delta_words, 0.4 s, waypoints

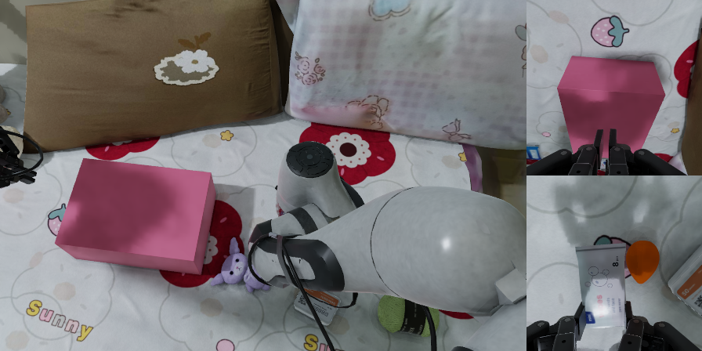R 66 925 327, 0 100 0, 13 0 -99, 43. L -439 756 393, 55 84 1, 4 -4 100, 10. Camera 990, 0 89 46, 100 0 0

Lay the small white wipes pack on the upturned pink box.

R left 35 up 74 away 6 ccw 13 close 39 L right 0 tipaway 0
